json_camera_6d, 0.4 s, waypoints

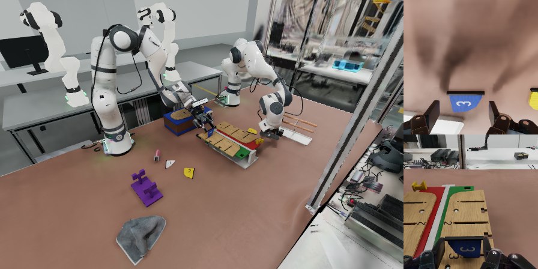R 49 -35 1141, 58 79 -20, -72 39 -57, 54. L 485 1 1300, 25 42 87, -88 -28 39, 67. Camera 775, 0 -82 -58
{"right": {"position": [0.049, -0.035, 1.141], "rotation": [0.370, -0.473, -0.799, -0.724, 0.392, -0.568], "gripper": 0.054}, "left": {"position": [0.485, 0.001, 1.300], "rotation": [-0.404, 0.864, -0.300, -0.880, -0.277, 0.386], "gripper": 0.067}}

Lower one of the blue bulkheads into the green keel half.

{"right": {"position": [0.043, -0.021, 1.143], "rotation": [0.371, -0.477, -0.797, -0.722, 0.391, -0.571], "gripper": 0.043}, "left": {"position": [0.485, 0.001, 1.299], "rotation": [-0.406, 0.863, -0.301, -0.879, -0.279, 0.387], "gripper": 0.067}}
